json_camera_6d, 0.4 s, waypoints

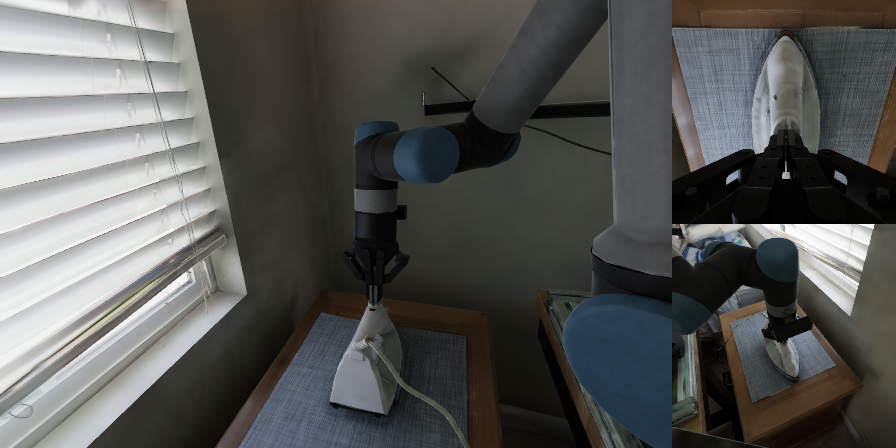R 72 127 608, 1 98 19, 94 6 -33, 1. Camera 500, -8 -92 -37
{"arm": {"position": [0.072, 0.127, 0.608], "rotation": [0.338, -0.183, 0.923, 0.941, 0.056, -0.334], "gripper": 0.001}}

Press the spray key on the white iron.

{"arm": {"position": [0.070, 0.131, 0.611], "rotation": [0.350, -0.181, 0.919, 0.937, 0.062, -0.344], "gripper": 0.000}}
